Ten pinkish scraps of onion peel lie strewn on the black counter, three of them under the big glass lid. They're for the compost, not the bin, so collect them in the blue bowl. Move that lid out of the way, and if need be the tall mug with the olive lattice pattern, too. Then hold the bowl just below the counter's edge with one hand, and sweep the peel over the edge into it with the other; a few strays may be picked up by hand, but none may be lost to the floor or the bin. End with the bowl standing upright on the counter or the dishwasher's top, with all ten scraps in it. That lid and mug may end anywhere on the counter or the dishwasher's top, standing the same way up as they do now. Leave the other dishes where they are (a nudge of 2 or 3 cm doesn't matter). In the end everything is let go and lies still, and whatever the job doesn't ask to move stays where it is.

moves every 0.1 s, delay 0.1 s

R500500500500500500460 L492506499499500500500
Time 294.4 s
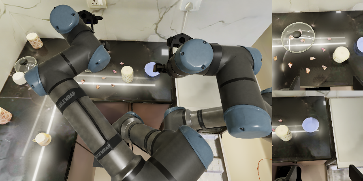C561 R538639354504587549600500492087 L455643386503588547600500493087

R500500500500500500460 L485511498498500500500
R500500500500500500460 L463527495495500500500
L444542493493500500500
R503501500499507501466 L424556490490500500500
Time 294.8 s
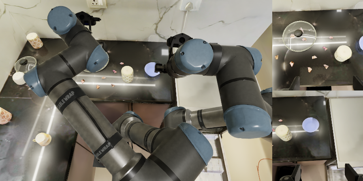C561 R538639354504587549600500492067 L451645386503589545600500493087

R505502500497513502483 L410566488488500501500
R512505501493531504494 L401572487487500501500
R518507502490548506494 L397575486486500501500
R523511506487565509500 L395577485486500501500
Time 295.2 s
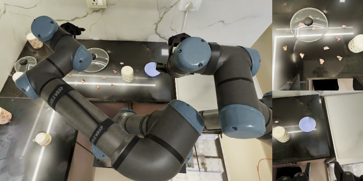C561 R539639354507588548599501485044 L434657384502592538600500493087

R525515510485577511500 L394578484486500501500
R523522519484584512500 L394579484486500500500
R521527528484588513500 L394579484486500500500
R519535542484591514500 L394579484486500500500
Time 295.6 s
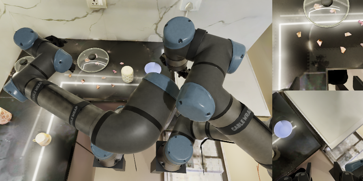C561 R545642355523594526570503428041 L405678381502597526600500494087

R518542553484592515500 L393578485486500501500
R519553567484592515500 L393578485486500501500
R520561578484592515500 L393578485486500501500
R521570587483588515500 L396575486487500501500
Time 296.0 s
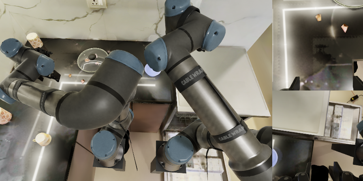C561 R548650364521598498510496401041 L383694378501599516600500494087

R521577592483585515500 L400573486487500501500
R520584594482579514500 L418560489490500501500
R518589594481574513500 L434548491492500501500
R513594591480567513500 L457532494495500501500
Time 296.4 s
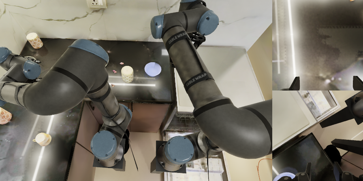C561 R553669387495597475437478426041 L356713374500600504600500494087

R508597589480562512500 L474520496497500500500
R500601584479557512500 L486511498
R493604580478553512500 L493505499
R485603573478547511500 L496502500
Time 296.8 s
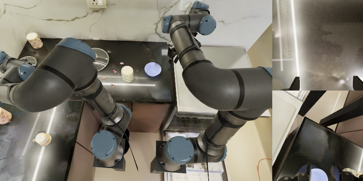C561 R554692409470590469412461472041 L348719373500600500600500494087

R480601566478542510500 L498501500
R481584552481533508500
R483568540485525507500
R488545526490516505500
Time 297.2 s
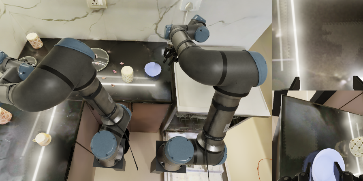C561 R551713424452582468412452509041 L347720373500600500600500494087

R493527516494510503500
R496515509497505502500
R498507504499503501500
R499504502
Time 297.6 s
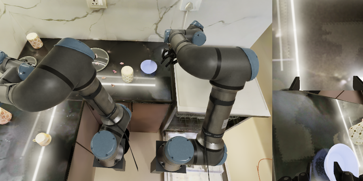C561 R548724430445577468417450524041 L347720373500600500600500494087

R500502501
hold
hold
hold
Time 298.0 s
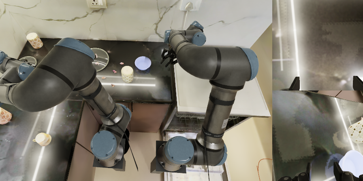C561 R548724430444577469417450525041 L347720373500600500600500494087

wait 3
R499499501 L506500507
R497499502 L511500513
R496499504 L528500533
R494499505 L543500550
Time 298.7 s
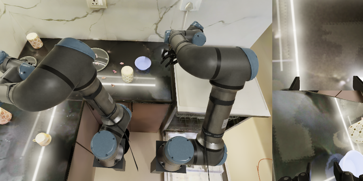C561 R548725430444577469417450525041 L348720374500600500600500494087

R491499508 L558499567
R489499510 L570499580
R486499513 L577499588
R483499515 L581499592
